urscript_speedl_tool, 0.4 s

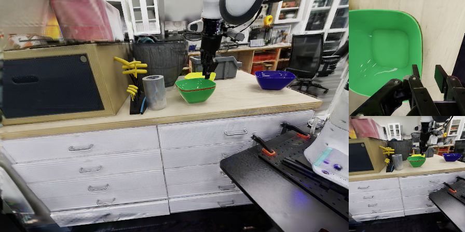R 132 146 648, -5 95 30, 18 30 -94, 28. Camera 308, -4 47 88, 100 8 0

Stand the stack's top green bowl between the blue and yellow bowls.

speedl(in_tool([-0.010, 0.002, 0.022, 0.01, -0.01, -0.02]), a=5)
rq_move(173)
